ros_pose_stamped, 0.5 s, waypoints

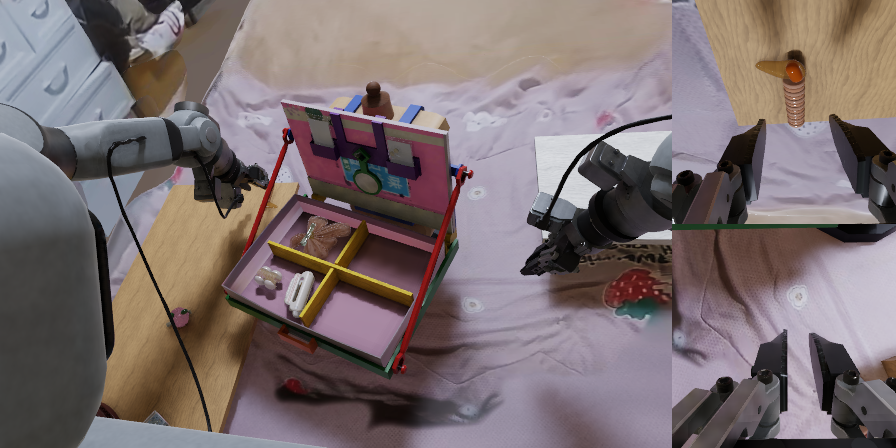R 480 -249 186, 17 48 -86, 94 -35 0, 17. L 737 300 105, 50 2 -87, -3 100 0, 41. Camera 1 -193 860, 61 29 -74, 19 -96 -22
right_pose: {position: {x: 0.4804, y: -0.2490, z: 0.1856}, orientation: {x: -0.791, y: -0.550, z: -0.218, w: 0.154}}
right_gripper: {position: 0.0172}
left_pose: {position: {x: 0.7374, y: 0.3001, z: 0.1051}, orientation: {x: -0.013, y: 0.966, z: 0.006, w: 0.257}}
left_gripper: {position: 0.0409}

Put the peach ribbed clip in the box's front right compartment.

right_gripper: {position: 0.0176}
left_pose: {position: {x: 0.7661, y: 0.3025, z: 0.0588}, orientation: {x: -0.019, y: 0.965, z: 0.006, w: 0.261}}
left_gripper: {position: 0.0414}
